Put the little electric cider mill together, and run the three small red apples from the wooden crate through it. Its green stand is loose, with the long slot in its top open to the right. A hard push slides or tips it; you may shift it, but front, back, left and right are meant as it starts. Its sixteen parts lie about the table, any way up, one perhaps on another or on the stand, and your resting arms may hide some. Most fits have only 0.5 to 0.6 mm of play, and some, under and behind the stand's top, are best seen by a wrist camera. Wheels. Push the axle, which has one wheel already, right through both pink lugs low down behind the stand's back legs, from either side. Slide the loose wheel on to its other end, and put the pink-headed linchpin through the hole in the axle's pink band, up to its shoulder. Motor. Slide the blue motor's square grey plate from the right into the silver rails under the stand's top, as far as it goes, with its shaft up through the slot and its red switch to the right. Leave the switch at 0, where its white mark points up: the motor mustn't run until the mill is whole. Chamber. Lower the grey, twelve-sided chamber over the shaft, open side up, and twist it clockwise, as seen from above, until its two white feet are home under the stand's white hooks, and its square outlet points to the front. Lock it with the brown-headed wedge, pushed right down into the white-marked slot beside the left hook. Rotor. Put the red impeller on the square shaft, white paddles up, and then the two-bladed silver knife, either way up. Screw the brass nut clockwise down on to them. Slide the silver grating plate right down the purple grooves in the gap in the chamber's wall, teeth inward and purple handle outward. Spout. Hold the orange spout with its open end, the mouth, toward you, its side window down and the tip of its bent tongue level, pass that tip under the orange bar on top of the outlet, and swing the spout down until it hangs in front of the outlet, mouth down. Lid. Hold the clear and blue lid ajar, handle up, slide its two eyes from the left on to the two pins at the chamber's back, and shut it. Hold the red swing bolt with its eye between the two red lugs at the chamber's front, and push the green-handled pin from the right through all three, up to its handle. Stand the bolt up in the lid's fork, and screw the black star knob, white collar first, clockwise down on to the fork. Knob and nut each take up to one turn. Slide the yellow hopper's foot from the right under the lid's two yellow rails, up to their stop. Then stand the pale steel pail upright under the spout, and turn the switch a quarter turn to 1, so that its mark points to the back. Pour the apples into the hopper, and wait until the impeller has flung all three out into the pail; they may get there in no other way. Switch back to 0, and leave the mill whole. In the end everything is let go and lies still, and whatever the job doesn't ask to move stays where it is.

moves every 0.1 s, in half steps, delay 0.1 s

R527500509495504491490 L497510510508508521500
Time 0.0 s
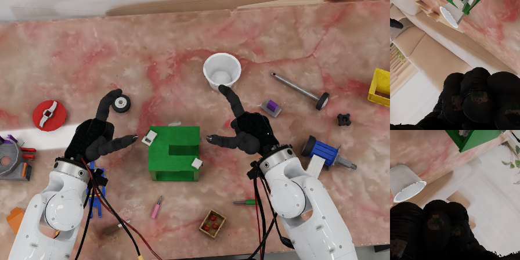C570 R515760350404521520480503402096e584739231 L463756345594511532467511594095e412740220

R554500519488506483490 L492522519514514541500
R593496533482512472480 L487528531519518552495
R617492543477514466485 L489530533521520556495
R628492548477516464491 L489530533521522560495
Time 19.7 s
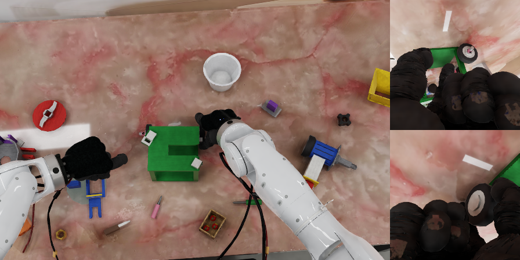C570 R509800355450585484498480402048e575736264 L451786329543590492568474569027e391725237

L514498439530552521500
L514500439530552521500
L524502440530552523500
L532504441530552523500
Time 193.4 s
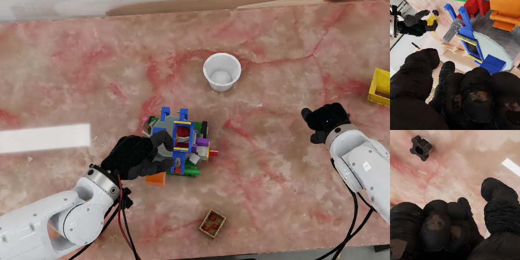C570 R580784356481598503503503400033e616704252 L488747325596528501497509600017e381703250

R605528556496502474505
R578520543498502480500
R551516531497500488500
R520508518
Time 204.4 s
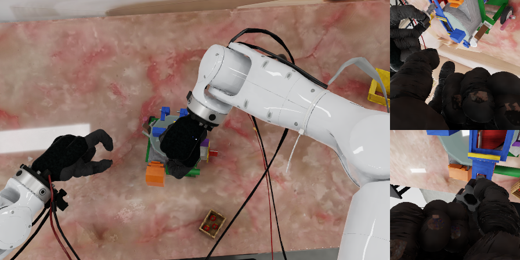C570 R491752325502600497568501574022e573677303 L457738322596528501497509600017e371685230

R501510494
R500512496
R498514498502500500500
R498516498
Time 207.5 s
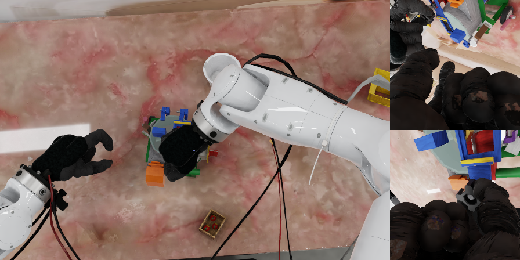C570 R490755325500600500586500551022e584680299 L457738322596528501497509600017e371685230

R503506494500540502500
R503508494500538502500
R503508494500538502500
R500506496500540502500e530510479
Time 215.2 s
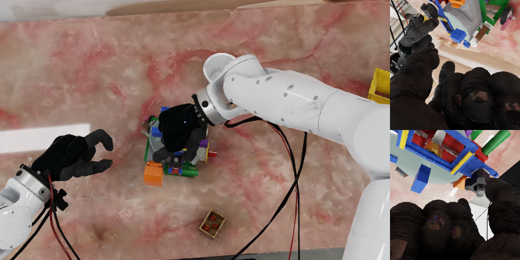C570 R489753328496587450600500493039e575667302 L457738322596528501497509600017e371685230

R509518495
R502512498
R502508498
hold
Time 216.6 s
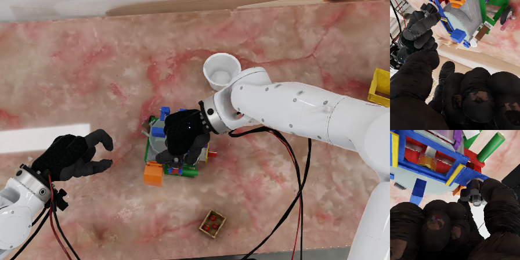C570 R490756327493587450599500485032e578667301 L457738322596528501497509600017e371685230

R501504492500500498483
R502500496500500498485
R502500498500500500494
R502500500500500500494
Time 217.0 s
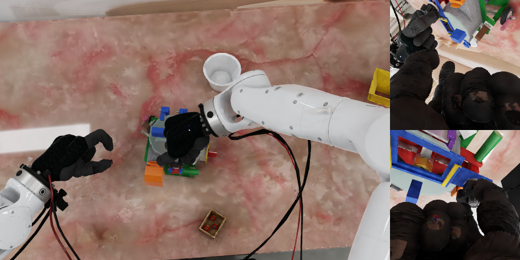C570 R490757326493586450599500485022e579667301 L457738322596528501497509600017e371685230

R502500500500500500494
R500506498500516498504
R500510496500532500500
R505508494500536498500
R507506495500538498500
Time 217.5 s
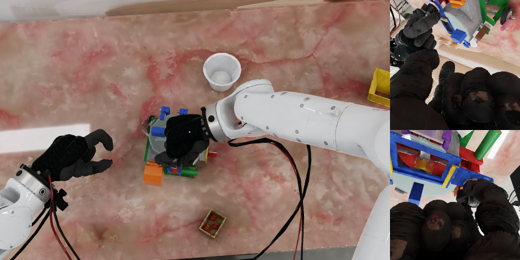C570 R489757325485586452596501471021e582666299 L457738322596528501497509600017e371685230

R505502492500538498500
R505500492500538498500
R505500492500536498500
R503500492498536500500
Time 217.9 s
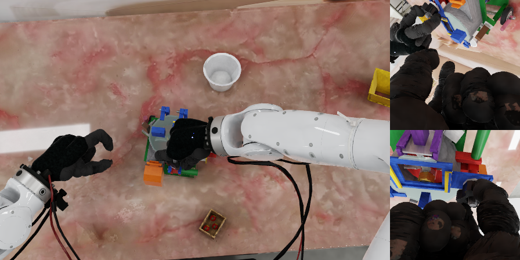C570 R490757325473587458584500445021e589666296 L457738322596528501497509600017e371685230

R503500492498536500500
R501502492500536500500e523522486
R499504492500536500500e519528490
R499508490498538502500
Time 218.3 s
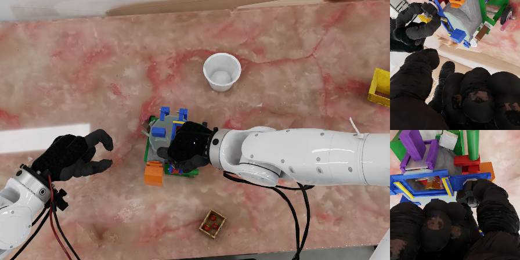C570 R491757326463587468566500425021e593667294 L457738322596528501497509600017e371685230

R499508490498538502500
R499506490498536500500
R499506490496536500500
R497504490496536500500
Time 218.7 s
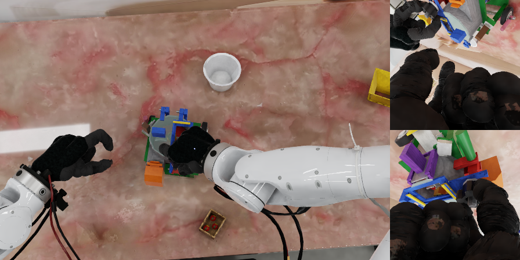C570 R491757326455587479543500410021e594672293 L457738322596528501497509600017e371685230

R497504490498536500500
R495506489498536500500
R493506489498536502500
R493508489498536502500
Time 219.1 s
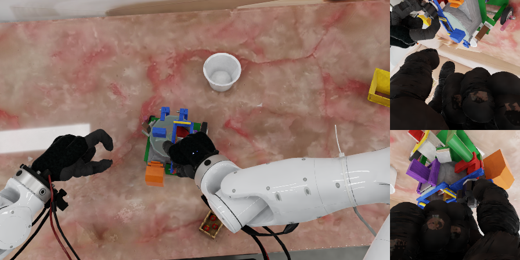C570 R491757326451587492517500401021e590677296 L457738322596528501497509600017e371685230

R493508489498536502500
R501504494503540494500e364406554
R508502499503546492500e363424544
R510502501505552490500e374456535
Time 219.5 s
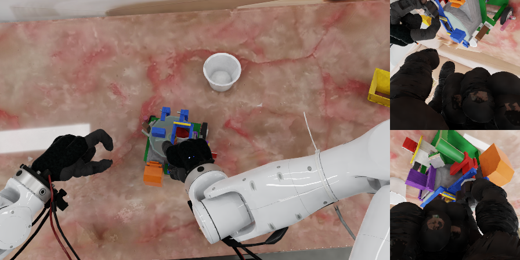C570 R489757324446584499497497400020e579673301 L457738322596528501497509600017e371685230

R510502501505540490500e406476521
R510500499505526490500e439488512
R504500498503508492500e469494505
R498504496
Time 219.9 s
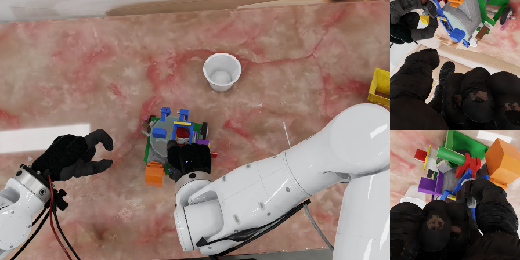C570 R491758324451586511477499403020e566669305 L457738322596528501497509600017e371685230

R500500500
hold
hold
hold
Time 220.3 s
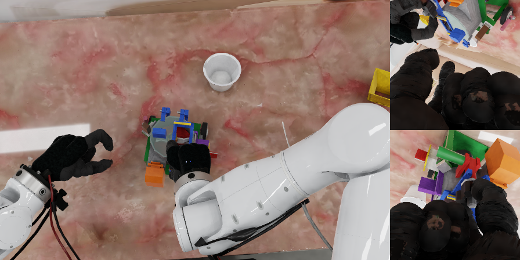C570 R491757324451587511477499403020e566668305 L457738322596528501497509600017e371685230

hold
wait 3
R500500500500500500514
R500500500500500500511
R500500500500500500505
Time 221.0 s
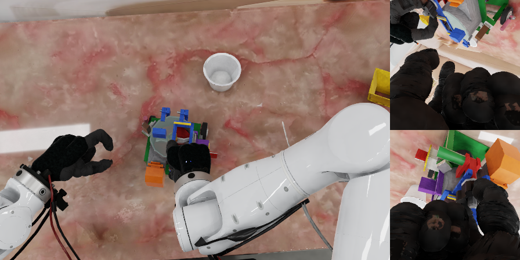C570 R491758324451587511477499403023e566668305 L457738322596528501497509600017e371685230

hold
hold
hold
R504500498500500500513
R510500497500500500513
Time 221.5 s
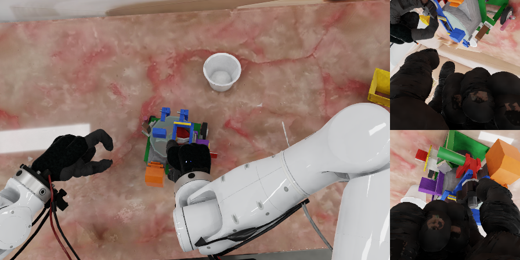C570 R491758324452587511477499403028e566667305 L457738322596528501497509600017e371685230

R510484497500498502507e492454495
R506468501502494502500e489430491
R499468506504466500500
R499484506502442500500
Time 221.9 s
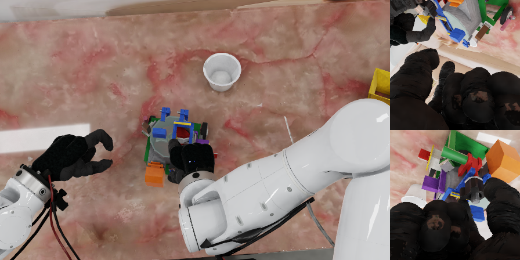C570 R491755323450586507483499401037e565659303 L457738322596528501497509600017e371685230

R517498510500428496500e508392461
R521498514503420494500e498404460
R524498520505420494500
R518498522504422496500
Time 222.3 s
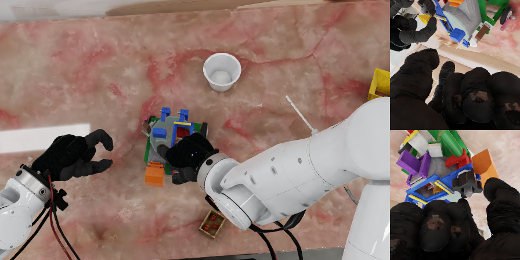C570 R490754322452586479538499407037e566643298 L457738322596528501497509600017e371685230

R516500522504422498500
R510500521504422498500
R506502523502422498500
R501504516502420498500e483550527
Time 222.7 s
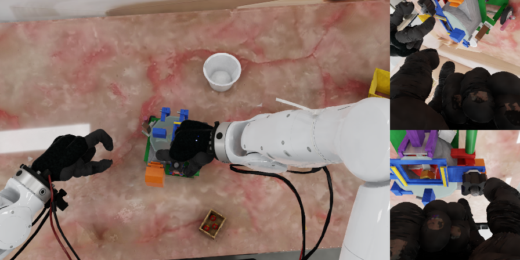C570 R491753324472586458583500445037e563641297 L457738322596528501497509600017e371685230

R499510516502436500500e487556527
R493510513500454502500
R495518506498476502500
R494522503498494502500
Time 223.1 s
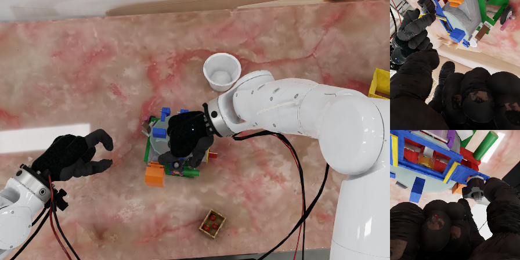C570 R492754326492587451599500484037e559649301 L457738322596528501497509600017e371685230

R498516498
R498506496
hold
hold
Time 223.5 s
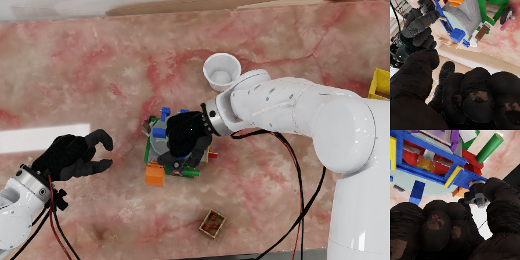C570 R491756326493587451599500485037e558651302 L457738322596528501497509600017e371685230

R497502492500498500493
R497504486500496500493
R497506484500494500500
R497504488
R495502489
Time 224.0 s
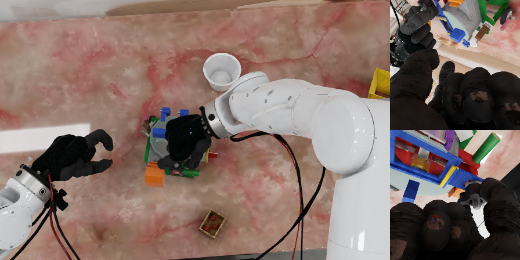C570 R491757324494587451599500487033e558651302 L457738322596528501497509600017e371685230

R497504492498500500482
R498506496500500500482
R500506498500500500493
R500504498500500500495
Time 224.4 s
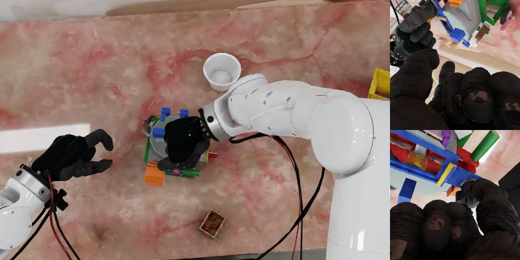C570 R491758323494587451599500488021e557651302 L457738322596528501497509600017e371685230

R500504496498500500495
R500504496498500500495
R500508498500516500505
R502506502500532498500
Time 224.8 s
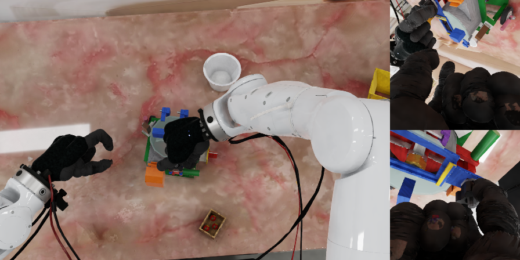C570 R490758323492587451599501486021e558651302 L457738322596528501497509600017e371685230

R508502499500536498500
R508498499500536498500
R508496499498538498500
R508498499498538498500e541490490
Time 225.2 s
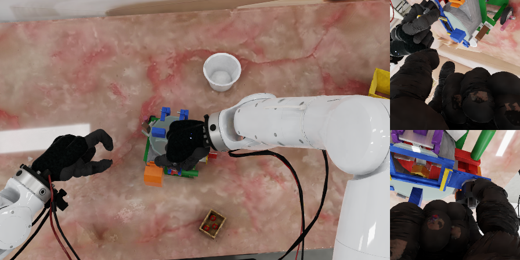C570 R490758324480587455592500461021e562648300 L457738322596528501497509600017e371685230

R506500499498538500500e541496490
R504500496498538502500
R504500496500538500500
R503500494500538500500
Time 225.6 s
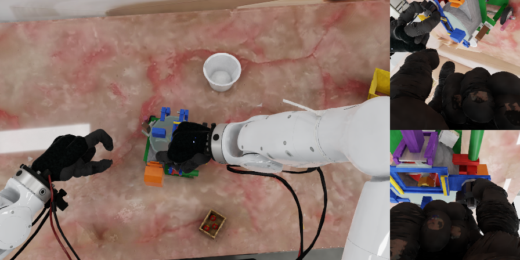C570 R490758325468587461578500437021e568647299 L457738322596528501497509600017e371685230

R503500492498536500500
R503502492498536500500
R501504494498538500500
R499506492498538500500e526530504
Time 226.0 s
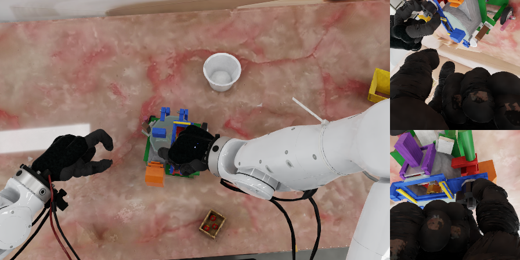C570 R491758325459587472557500418020e571647298 L457738322596528501497509600017e371685230

R501506492498536500500e526536506
R501504492496538502500
R501504492498538502500
R500500500500500500500
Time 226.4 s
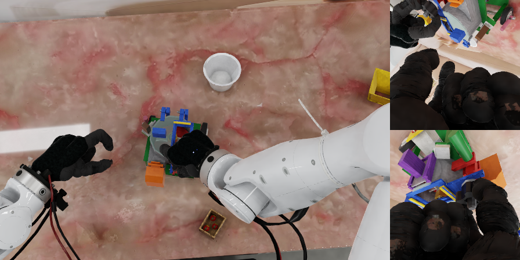C570 R491758325453587484533501406020e574652299 L457738322596528501497509600017e371685230

R500500500500500500500
R509500509500510498500
hold
hold
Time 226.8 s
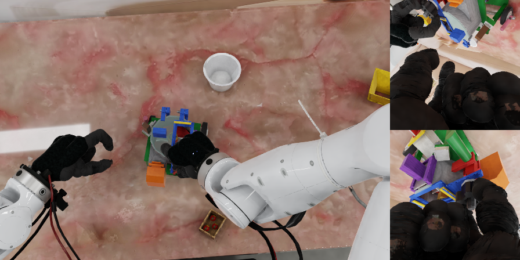C570 R491758325453587486530501405020e575654300 L457738322596528501497509600017e371685230

hold
R500500500500500500514
R500500500500500500511
R500500500500500500505
